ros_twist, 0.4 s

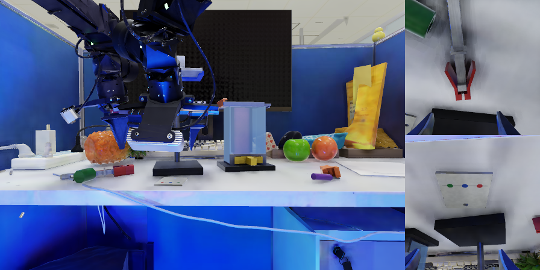R 405 42 74, 55 -3 -83, 9 100 2, 64. L 491 171 73, 9 -12 -99, 92 38 4, 50. Camera -38 -13 99, 100 0 -2, 0 -100 -1

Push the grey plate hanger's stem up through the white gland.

right_twist: {linear: {x: -0.010, y: 0.014, z: -0.020}, angular: {x: 0.00, y: 0.09, z: -0.05}}
right_gripper: {position: 0.064}
left_twist: {linear: {x: 0.000, y: 0.000, z: 0.000}, angular: {x: 0.00, y: -0.01, z: 0.00}}
left_gripper: {position: 0.049}
